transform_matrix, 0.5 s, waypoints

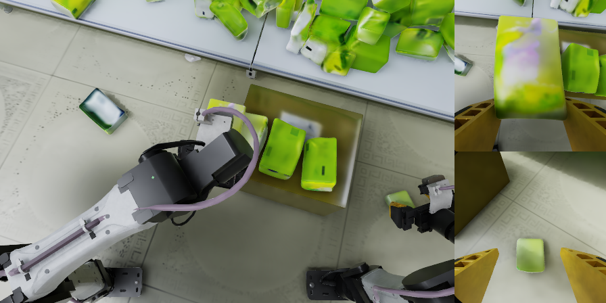R 211 -485 77, 63 21 -75, 32 -95 0, 93. L 260 15 291, 55 -17 -82, -20 -98 7, 75. Camera 64 -10 891, 32 1 -95, 1 -100 0
right matrix: 0.708 0.319 0.630 0.211 0.237 -0.948 0.213 -0.485 0.665 -0.002 -0.746 0.077; gripper: 0.093
left matrix: 0.814 -0.198 0.545 0.260 -0.124 -0.978 -0.170 0.015 0.567 0.070 -0.821 0.291; gripper: 0.075

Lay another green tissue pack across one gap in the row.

right matrix: 0.708 0.320 0.630 0.211 0.237 -0.948 0.214 -0.485 0.665 -0.002 -0.746 0.077; gripper: 0.094
left matrix: 0.786 -0.270 0.556 0.266 -0.164 -0.959 -0.232 -0.052 0.596 0.091 -0.798 0.304; gripper: 0.034
